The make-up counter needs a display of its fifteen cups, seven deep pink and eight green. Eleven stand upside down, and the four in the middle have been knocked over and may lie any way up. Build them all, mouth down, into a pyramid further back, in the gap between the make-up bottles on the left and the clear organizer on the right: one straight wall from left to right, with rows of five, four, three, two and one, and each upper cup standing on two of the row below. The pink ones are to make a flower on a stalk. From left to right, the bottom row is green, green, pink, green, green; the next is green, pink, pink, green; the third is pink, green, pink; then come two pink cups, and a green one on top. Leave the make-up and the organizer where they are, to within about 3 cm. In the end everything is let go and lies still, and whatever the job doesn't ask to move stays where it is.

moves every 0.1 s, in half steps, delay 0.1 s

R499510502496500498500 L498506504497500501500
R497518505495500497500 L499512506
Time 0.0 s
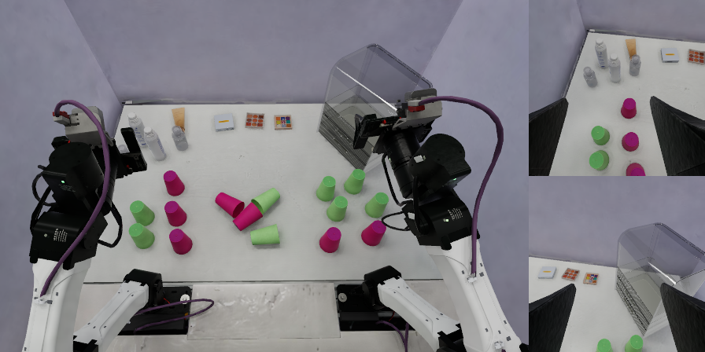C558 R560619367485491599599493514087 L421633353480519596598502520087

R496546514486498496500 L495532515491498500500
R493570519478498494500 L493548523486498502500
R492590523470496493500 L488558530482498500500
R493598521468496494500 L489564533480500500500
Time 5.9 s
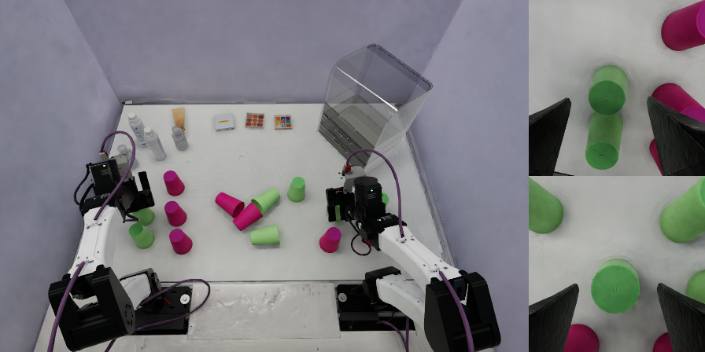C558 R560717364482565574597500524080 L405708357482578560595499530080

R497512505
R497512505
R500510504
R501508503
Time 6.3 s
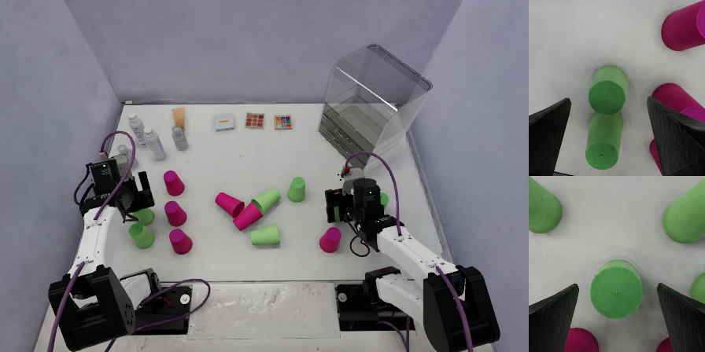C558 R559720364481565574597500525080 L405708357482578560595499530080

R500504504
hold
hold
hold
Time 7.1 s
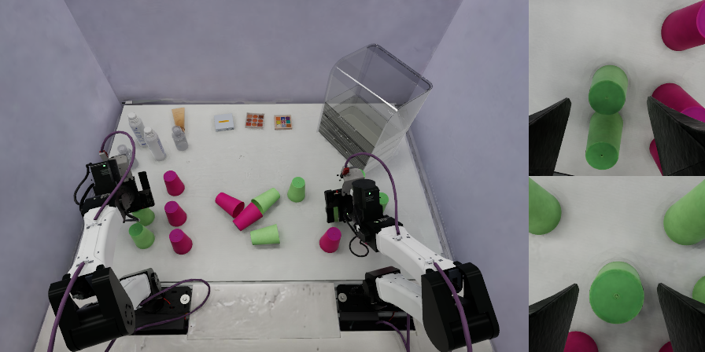C558 R559720364481564575597500525080 L405708357482578560595499530080

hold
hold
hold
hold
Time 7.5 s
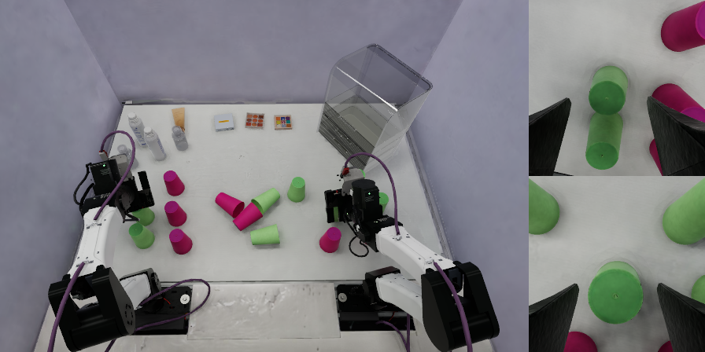C558 R559721364482564575597499524080 L404708358482578560595499530080

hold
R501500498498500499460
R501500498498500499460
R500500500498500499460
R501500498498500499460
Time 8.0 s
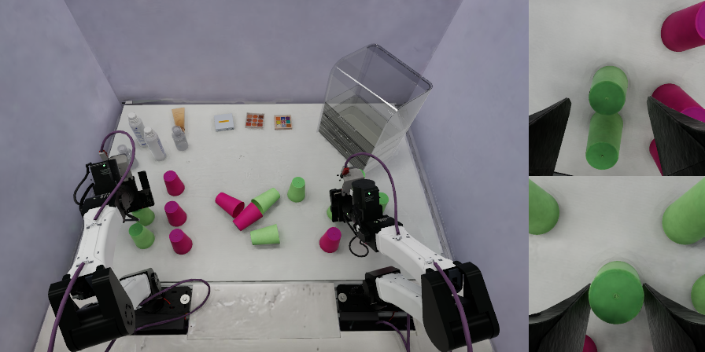C558 R559721364482564575597499524050 L404708358482578560595499530080

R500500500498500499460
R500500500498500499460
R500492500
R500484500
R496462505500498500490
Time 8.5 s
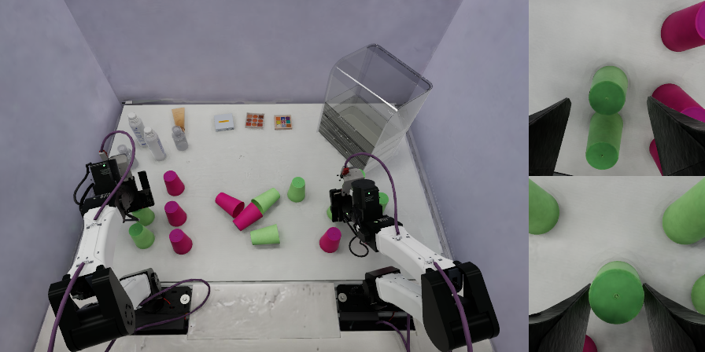C558 R559721364482564575597499524050 L404708358482578560595499530080

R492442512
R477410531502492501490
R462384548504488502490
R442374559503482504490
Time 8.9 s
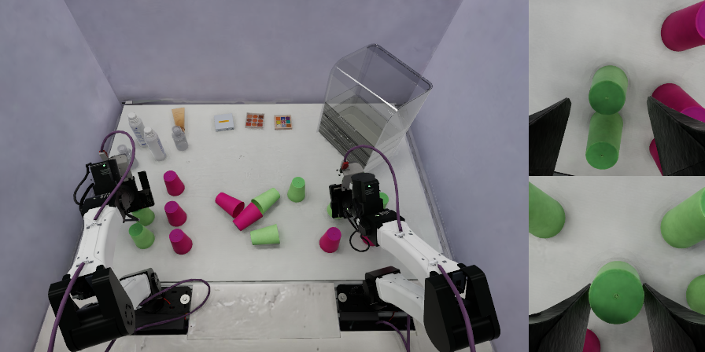C558 R558714367482565574597499525050 L404708358482578560595499530080

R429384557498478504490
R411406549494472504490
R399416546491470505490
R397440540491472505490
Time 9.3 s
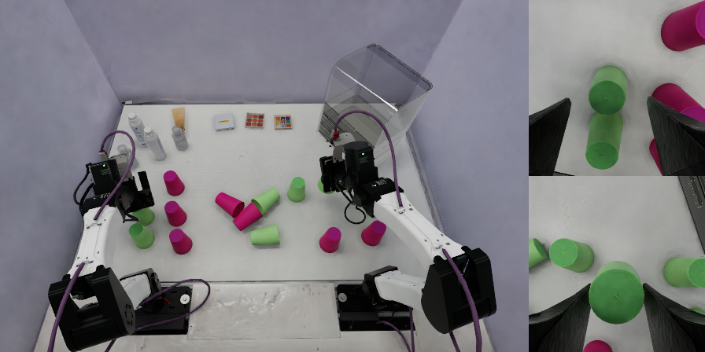C558 R547695378474563573594500533050 L404708358482578560595499530080

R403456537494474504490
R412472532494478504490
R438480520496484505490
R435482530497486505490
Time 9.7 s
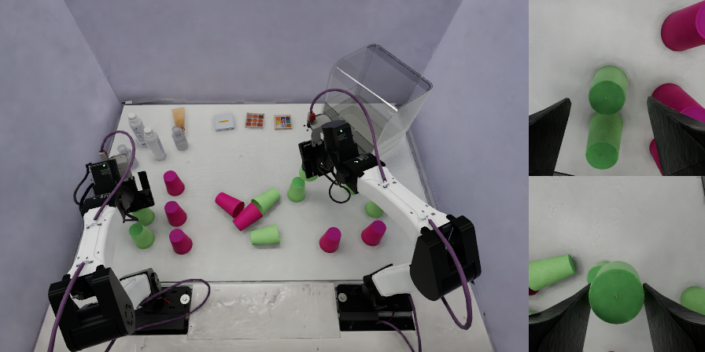C558 R533691385466566567590501544050 L404708358482578560595499530080

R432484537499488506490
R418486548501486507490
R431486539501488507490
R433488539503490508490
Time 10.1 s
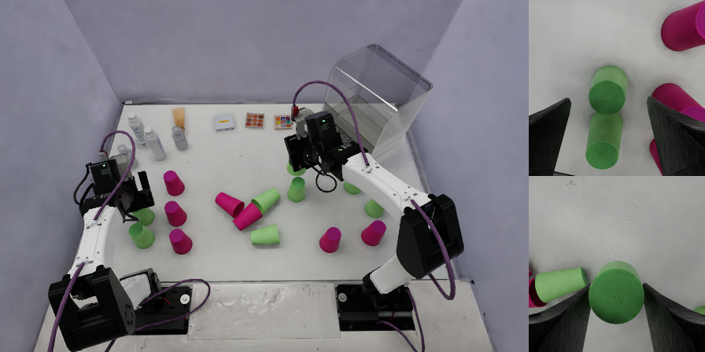C558 R523692390463568564587501549050 L404708358482578560595499530080

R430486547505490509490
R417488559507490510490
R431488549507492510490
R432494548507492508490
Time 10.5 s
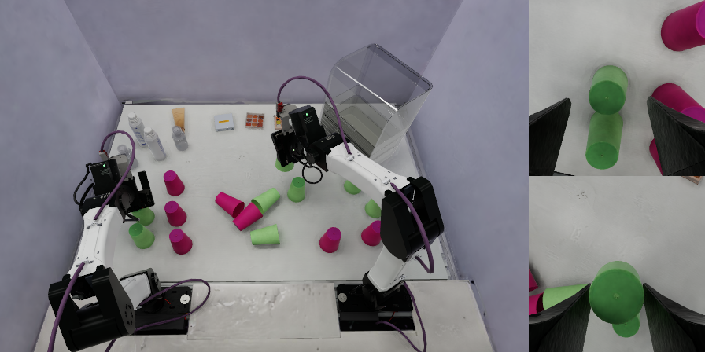C558 R514695396461569561585502553050 L404708358482578560595499530080

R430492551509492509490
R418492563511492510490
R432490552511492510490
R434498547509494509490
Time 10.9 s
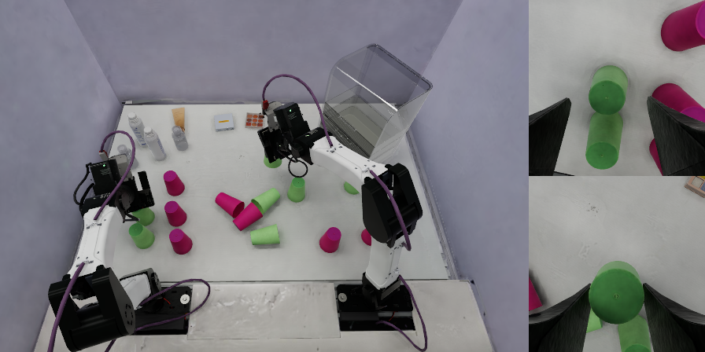C558 R505699402458569559583502556050 L404708358482578560595499530080

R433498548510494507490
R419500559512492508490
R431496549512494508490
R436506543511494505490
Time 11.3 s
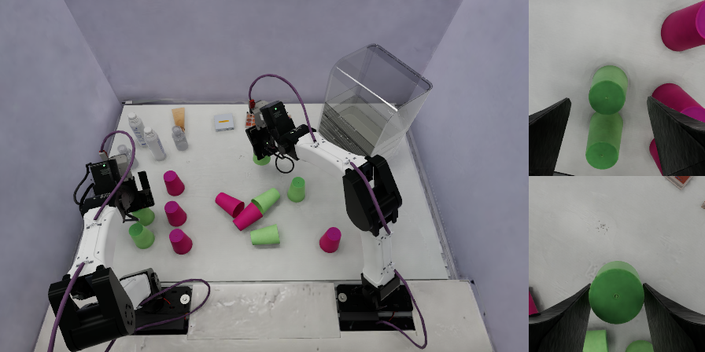C558 R495704407456569558581502559050 L404708358482578560595499530080

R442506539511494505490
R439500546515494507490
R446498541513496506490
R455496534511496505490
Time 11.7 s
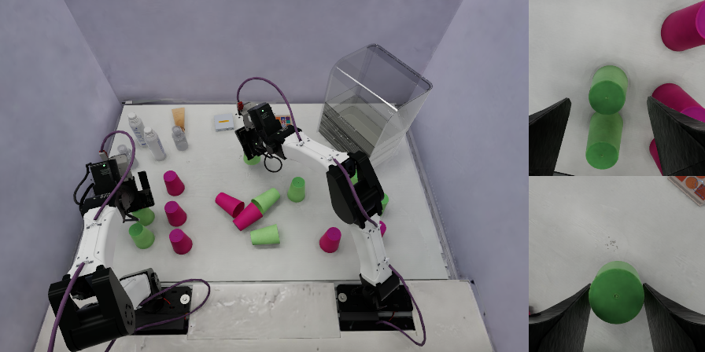C558 R487710411455568557579502561050 L404708358482578560595499530080

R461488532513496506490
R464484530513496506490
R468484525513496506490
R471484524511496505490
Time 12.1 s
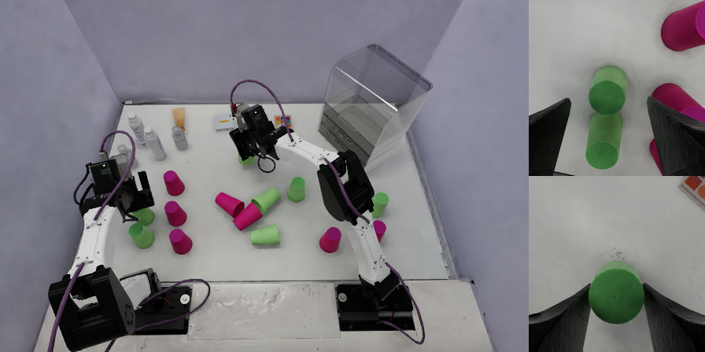C558 R483713413454568557579501562050 L404708358482578560595499530080

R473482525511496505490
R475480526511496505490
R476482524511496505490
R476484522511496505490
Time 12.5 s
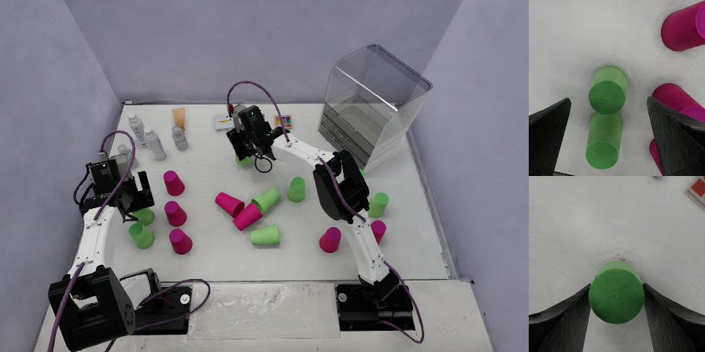C558 R481715414454568557578501562050 L404708358482578560595499530080

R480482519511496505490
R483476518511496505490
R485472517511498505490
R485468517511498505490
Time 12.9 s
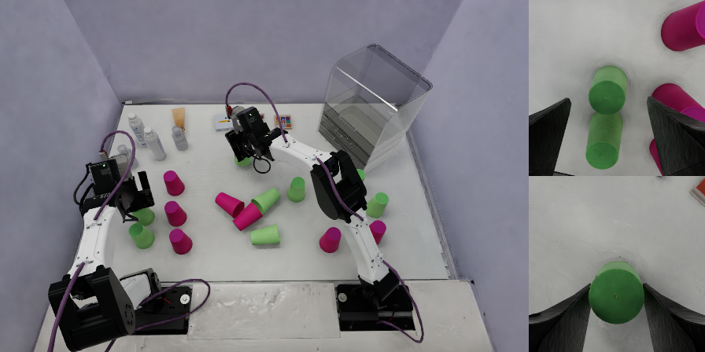C558 R480717414453568557578501563050 L404708358482578560595499530080

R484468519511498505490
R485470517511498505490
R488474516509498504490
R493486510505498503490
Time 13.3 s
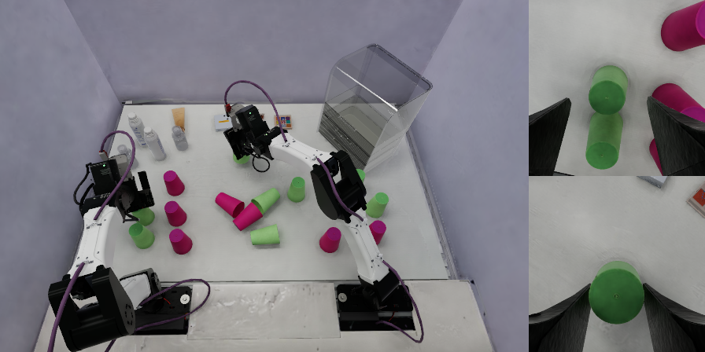C558 R478714416452566558578500563050 L404708358482578560595499530080

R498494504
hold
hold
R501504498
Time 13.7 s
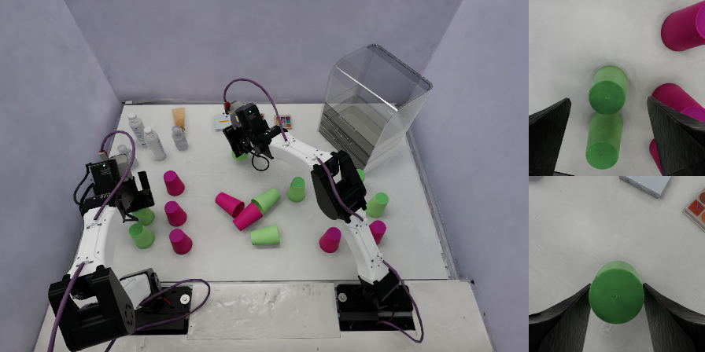C558 R477712417451564560577499564050 L404708358482578560595499530080

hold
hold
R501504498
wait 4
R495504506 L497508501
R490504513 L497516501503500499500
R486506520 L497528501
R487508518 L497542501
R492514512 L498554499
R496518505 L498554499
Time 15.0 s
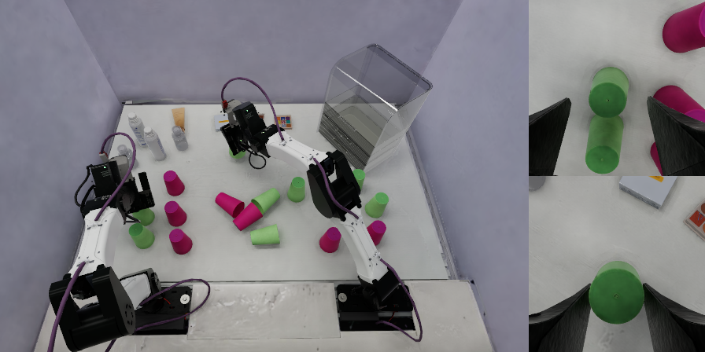C558 R475714420451563560577499564050 L404710358481577561595499530080

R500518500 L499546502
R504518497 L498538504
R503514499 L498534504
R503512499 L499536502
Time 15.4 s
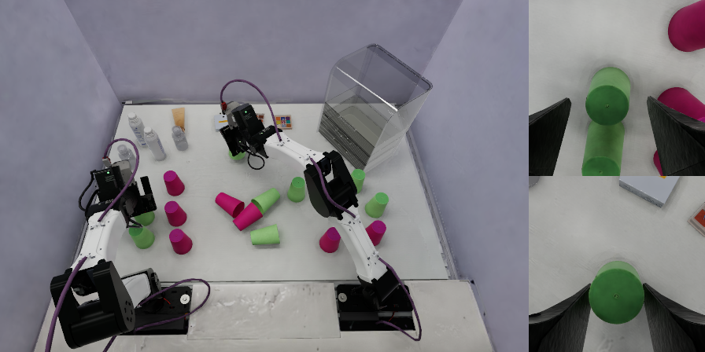C558 R474717421451564560577499564050 L404715358481577561595499531080

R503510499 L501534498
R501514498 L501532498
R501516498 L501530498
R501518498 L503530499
